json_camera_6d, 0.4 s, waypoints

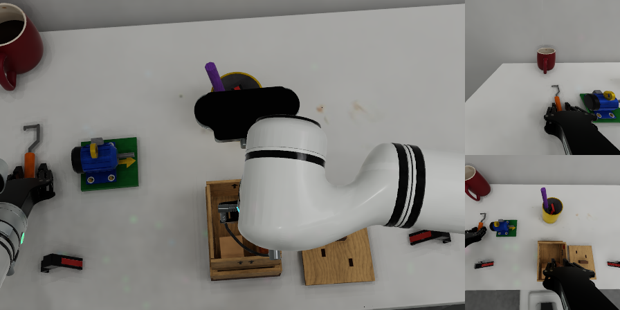R 30 76 720, -1 20 98, 100 -7 3, 25. L -297 28 836, -8 -40 91, 99 -11 4, 29. Camera 795, 0 -39 -92
{"right": {"position": [0.030, 0.076, 0.720], "rotation": [-0.072, -0.977, 0.200, 0.997, -0.068, 0.026], "gripper": 0.025}, "left": {"position": [-0.297, 0.028, 0.836], "rotation": [-0.088, -0.908, -0.410, 0.993, -0.113, 0.037], "gripper": 0.029}}

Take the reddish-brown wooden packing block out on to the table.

{"right": {"position": [0.030, 0.076, 0.720], "rotation": [-0.070, -0.977, 0.200, 0.997, -0.066, 0.026], "gripper": 0.026}, "left": {"position": [-0.298, 0.025, 0.835], "rotation": [-0.074, -0.909, -0.410, 0.994, -0.101, 0.045], "gripper": 0.030}}
